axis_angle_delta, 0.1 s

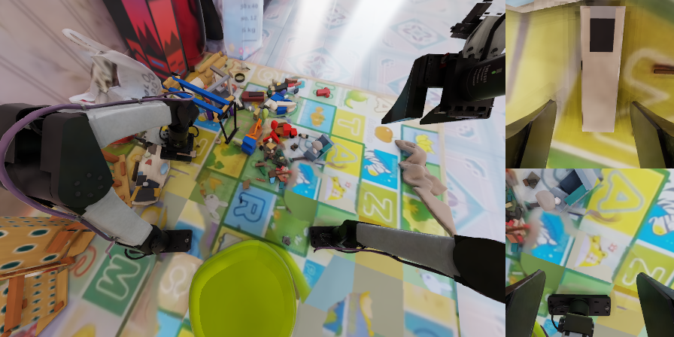R 271 -353 319, 48 0 -88, -2 -100 -2, 87. L 331 267 19, -3 43 -90, 100 4 -2, 68. Camera 62 7 571, 34 -3 -94, -2 -100 2

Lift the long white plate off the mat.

left position: 0.5 -0.2 -0.2; rotation: -0.49 -0.77 -0.41 1.3; gripper: 2.8
